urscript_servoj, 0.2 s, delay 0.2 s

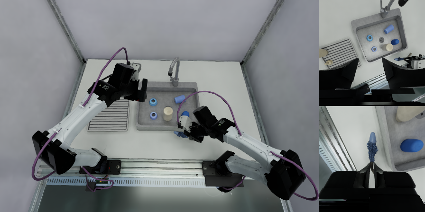R joints 38 58 33 -37 -18 -30, 144 -146 76, 16 51 -84, 96 -30 0, 11. L joints -32 75 75 -45 -3 -16, 292 119 247, 62 -34 -71, -32 -93 16, 78. Camera -169 15 931, 50 0 -86, 1 -100 1
servoj([0.6690, 1.0048, 0.5686, -0.6495, -0.3133, -0.5255]) # right
rq_move(224) # right
servoj([-0.5641, 1.3044, 1.3012, -0.7819, -0.0456, -0.2763]) # left
rq_move(34) # left

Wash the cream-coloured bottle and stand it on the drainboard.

servoj([0.0564, 1.1633, 0.9595, -1.1714, -0.4884, -1.1398]) # right
rq_move(255) # right
servoj([-0.8189, 1.4800, 1.1335, -0.3649, -0.0304, -0.0551]) # left
rq_move(38) # left
